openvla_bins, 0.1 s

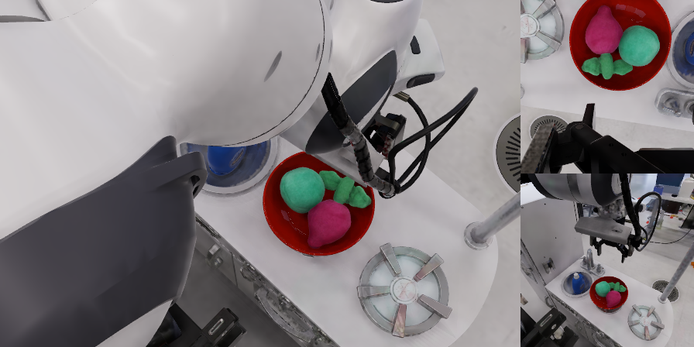R 97 -49 882, 0 34 94, -84 -51 18, 88. Camera 1036, 0 -33 -94

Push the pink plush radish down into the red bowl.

128 128 128 128 128 128 255
